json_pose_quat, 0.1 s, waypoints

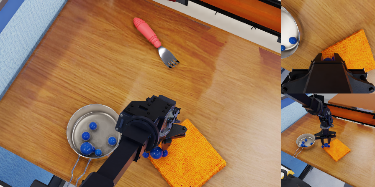R 279 11 46, 0 0 -100, 60 -80 0, 22. Camera 58 -77 779, 37 20 -91, 47 -88 0
{"arm": {"position": [0.279, 0.011, 0.046], "rotation": [0.001, 0.948, 0.319, 0.002], "gripper": 0.022}}

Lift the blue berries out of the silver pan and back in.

{"arm": {"position": [0.281, 0.008, 0.045], "rotation": [-0.004, 0.951, 0.309, 0.007], "gripper": 0.000}}
